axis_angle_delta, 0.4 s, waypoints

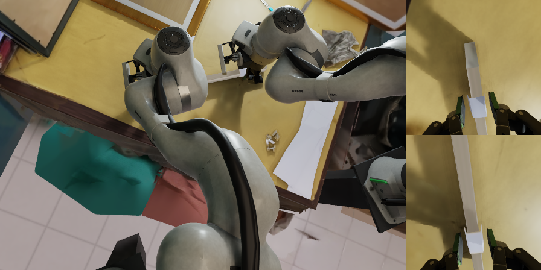R 491 -118 36, 0 -1 -100, 100 -10 0, 42. L 514 143 35, 0 0 -100, 99 -10 0, 42. Camera 264 288 1014, 7 -21 -98, -34 -93 17

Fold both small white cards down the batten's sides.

right position: 0.1 0.2 -0.3; rotation: 0.68 0.60 0.41 0.2; gripper: 2.7
left position: 0.1 -0.1 -0.1; rotation: 0.41 -0.30 -0.87 0.7; gripper: 2.7
